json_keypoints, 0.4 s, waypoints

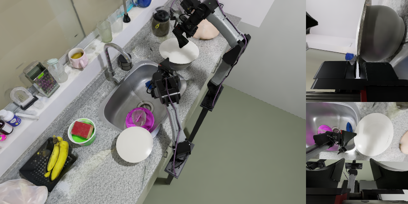R 272 -269 459, 46 3 -89, 3 -100 -1, 87. L 346 -248 278, -16 -97 19, -3 -18 -98, 5. Camera -17 549 1223, 26 -44 -86, -86 -52 0
{"right": {"points": [216.1, -272.4, 565.3, 269.8, -215.7, 459.6, 273.4, -322.6, 458.2]}, "left": {"points": [365.3, -132.0, 255.9, 345.5, -250.6, 266.2, 346.2, -246.0, 290.4]}}

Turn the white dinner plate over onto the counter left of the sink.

{"right": {"points": [216.0, -272.4, 565.3, 269.7, -215.7, 459.7, 273.3, -322.6, 458.2]}, "left": {"points": [370.2, -123.1, 244.8, 349.1, -241.3, 253.8, 349.8, -238.2, 273.6]}}
